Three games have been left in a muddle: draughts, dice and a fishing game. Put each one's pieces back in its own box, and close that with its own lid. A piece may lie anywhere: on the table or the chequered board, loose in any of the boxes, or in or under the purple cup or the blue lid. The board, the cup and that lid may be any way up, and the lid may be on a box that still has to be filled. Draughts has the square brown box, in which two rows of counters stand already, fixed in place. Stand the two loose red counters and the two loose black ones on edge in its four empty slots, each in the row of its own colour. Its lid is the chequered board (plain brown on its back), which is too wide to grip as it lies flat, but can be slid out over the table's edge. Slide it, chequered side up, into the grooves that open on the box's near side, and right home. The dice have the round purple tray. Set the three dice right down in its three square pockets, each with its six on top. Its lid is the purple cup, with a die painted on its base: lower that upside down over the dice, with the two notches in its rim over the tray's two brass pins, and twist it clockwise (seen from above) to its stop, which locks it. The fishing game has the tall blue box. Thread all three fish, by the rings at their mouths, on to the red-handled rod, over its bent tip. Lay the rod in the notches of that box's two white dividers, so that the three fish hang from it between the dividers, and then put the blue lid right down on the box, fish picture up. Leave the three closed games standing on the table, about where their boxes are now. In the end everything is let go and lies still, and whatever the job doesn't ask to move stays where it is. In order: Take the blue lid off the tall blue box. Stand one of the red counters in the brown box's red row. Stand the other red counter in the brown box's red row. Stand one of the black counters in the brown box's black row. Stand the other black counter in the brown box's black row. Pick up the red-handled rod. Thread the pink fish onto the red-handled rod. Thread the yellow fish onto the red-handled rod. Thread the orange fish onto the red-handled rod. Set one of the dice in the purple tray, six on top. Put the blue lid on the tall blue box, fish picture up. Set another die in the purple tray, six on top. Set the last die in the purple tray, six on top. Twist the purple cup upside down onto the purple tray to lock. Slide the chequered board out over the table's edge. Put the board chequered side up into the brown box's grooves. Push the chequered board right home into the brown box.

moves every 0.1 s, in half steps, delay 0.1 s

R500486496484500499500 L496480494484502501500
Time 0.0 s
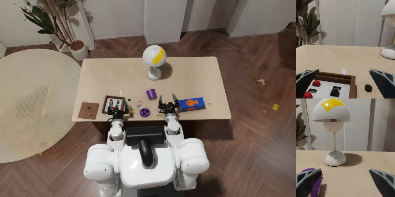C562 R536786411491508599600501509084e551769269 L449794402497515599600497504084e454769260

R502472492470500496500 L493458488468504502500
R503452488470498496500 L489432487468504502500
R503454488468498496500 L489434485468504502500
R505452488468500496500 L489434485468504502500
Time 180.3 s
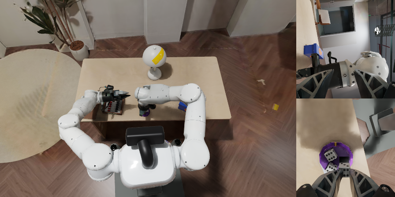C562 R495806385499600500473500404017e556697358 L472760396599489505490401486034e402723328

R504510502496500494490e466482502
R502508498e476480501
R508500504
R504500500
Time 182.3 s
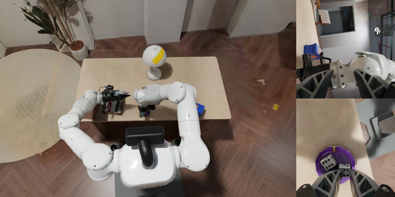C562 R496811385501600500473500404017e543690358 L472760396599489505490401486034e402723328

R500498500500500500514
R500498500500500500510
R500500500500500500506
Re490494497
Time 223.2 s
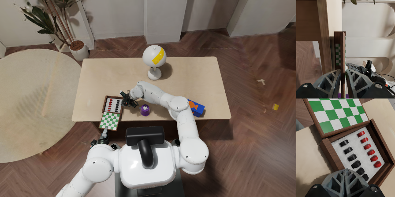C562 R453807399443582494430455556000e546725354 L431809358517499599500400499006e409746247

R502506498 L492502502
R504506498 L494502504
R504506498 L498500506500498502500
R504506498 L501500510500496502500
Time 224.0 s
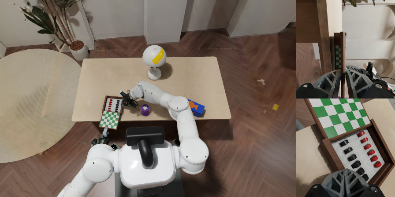C562 R453807399443582494430455556000e546725354 L432809361513499599500400499006e411748248

R504506498 L509500513500494500500
R504506498 L509500513500494500500
R504506498 L506500506
R504506498 L502500502
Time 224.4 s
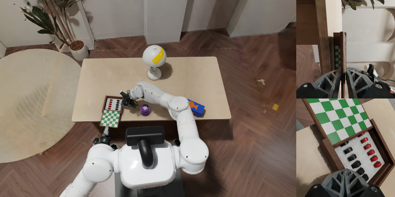C562 R453807399443582494430455556000e546725354 L433809363510499600500400499006e412750248

R504506498
R504506498
R504506498
R504506498
R502506498
R502506498
R504506498
R504506498
R504506498
R502506498
R504506498
R504506498 L500500504
R504506498 L502500508
R504506498 L503500522
R504506498 L504500532
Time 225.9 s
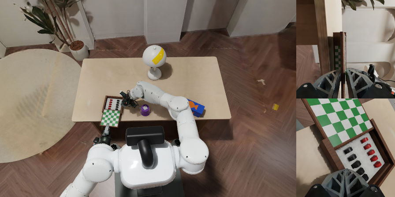C562 R453807399443582494430455556000e546725354 L433809366510499600501400499006e413751250

R504506498 L504500538
R504506498 L502500534
R504506498 L502500530
R504506498 L503500520
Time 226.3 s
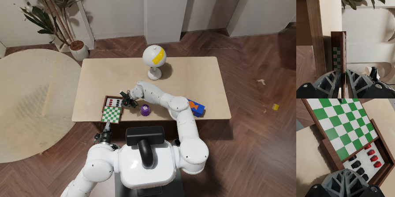C562 R453807399443582494430455556000e546725354 L434809372510499600501400499006e414753252

R504506498 L503500516
R504506498 L501502514
R504506498 L501500514
R504506498 L501500514
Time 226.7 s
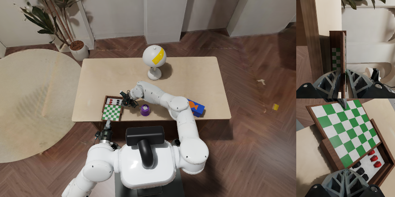C562 R453807399443582494430455556000e546725354 L434809375510499600501400499006e414755254

R504506498 L501500514
R504506498 L501502514
R504506498 L501502510
R504506498
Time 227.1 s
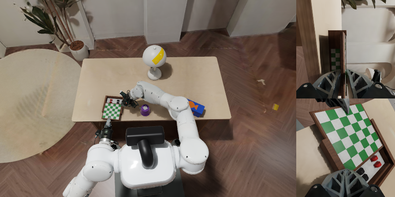C562 R453807399443582494430455556000e546725354 L434809378509499600501400499006e414756256

R504506498
R504506498
R504506498
R504506498
R504506498
R504506498
R504506498
R504506498
R504506498
R504506498
R504506498
R504506498
R504506498 L500500498500500500514
R504506498 L500500498500500500507
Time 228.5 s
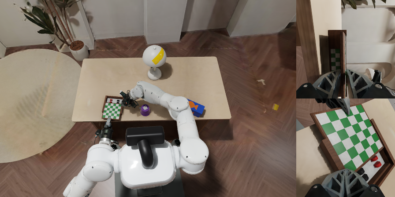C562 R453807399443582494430455556000e546725354 L435809378510499600501400499011e414756256

R504506498
R504506498
R504506498
R504506498
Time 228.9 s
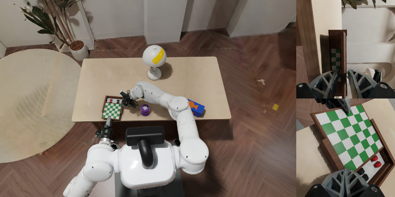C562 R453807399443582494430455556000e546725354 L435809377510499600501400499013e414755255

R504506498
R504506498
R504506498
R504506498
R504506498
R504506498
R504506498
R504506498
R504506498
R504506498 L499500488
R504506498 L497500478
R504506498 L496502474
R504506498 L495500480
R504506498 L495500484
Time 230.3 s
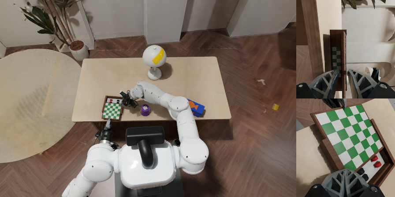C562 R453807399443582494430455556000e546725354 L435809373510499600501400499013e414754254

R504506498 L495500490
R504506498 L495502490494500502500
R504506498 L495504490488500501500
R504506498 L495504488484500501500
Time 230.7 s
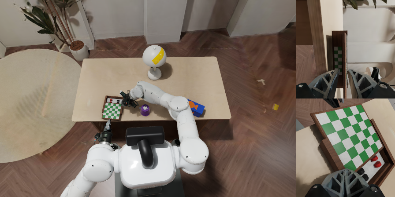C562 R453807399443582494430455556000e546725354 L434810371510505599501400505013e412752251

R504506498 L497502490488500501500
R504506498 L498498494
R504506498
R504506498
